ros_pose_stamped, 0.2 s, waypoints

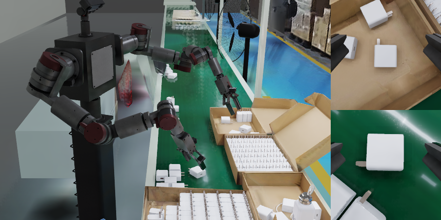R 546 -149 53, 26 43 -87, 85 -53 -1, 82. L 630 313 144, 49 -9 -86, -17 -98 0, 81. Camera 941 -1613 857, -32 88 -34, 94 35 0
right_pose: {position: {x: 0.5461, y: -0.1487, z: 0.0530}, orientation: {x: -0.847, y: -0.464, z: -0.224, w: 0.131}}
right_gripper: {position: 0.0822}
left_pose: {position: {x: 0.6297, y: 0.3127, z: 0.1438}, orientation: {x: 0.962, y: -0.084, z: 0.259, w: 0.024}}
left_gripper: {position: 0.0808}

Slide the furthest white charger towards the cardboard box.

right_pose: {position: {x: 0.5462, y: -0.1434, z: 0.0489}, orientation: {x: -0.846, y: -0.467, z: -0.221, w: 0.129}}
left_pose: {position: {x: 0.6285, y: 0.3136, z: 0.1409}, orientation: {x: 0.962, y: -0.084, z: 0.257, w: 0.022}}
left_gripper: {position: 0.0825}
